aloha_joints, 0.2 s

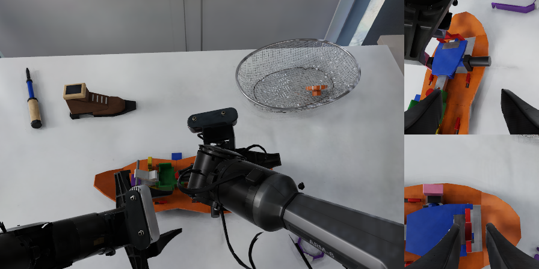R joints 47 113 -77 -39 51 63, 374 -73 106, 51 -21 -84, 1 -97 26, 25. L joints -29 97 -32 58 -33 -7, 287 44 103, 42 -71 -57, -89 -21 -40, 60. Camera 83 -6 643, 56 -2 -83, -3 -100 0
[-0.499, 1.687, -0.565, 1.004, -0.583, -0.124, 0.60, 0.820, 1.964, -1.340, -0.674, 0.894, 1.102, 0.26]

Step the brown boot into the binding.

[-0.475, 1.711, -0.678, 0.955, -0.460, -0.165, 0.60, 0.753, 1.821, -1.329, -0.387, 0.981, 0.865, 0.27]
